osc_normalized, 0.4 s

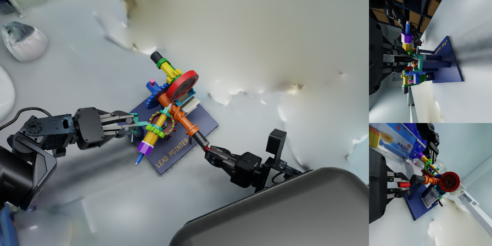R 249 -70 113, 72 60 -33, 25 -68 -69, 16. L 383 103 200, -6 -86 -51, 100 -6 0, 17. Camera 164 42 907, 23 -9 -97, -36 -93 0

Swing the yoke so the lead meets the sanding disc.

[0.029, -0.092, 0.026, 0.003, -0.001, 0.002, 1.00, 0.000, 0.000, 0.000, 0.000, 0.000, 0.000, 1.00]
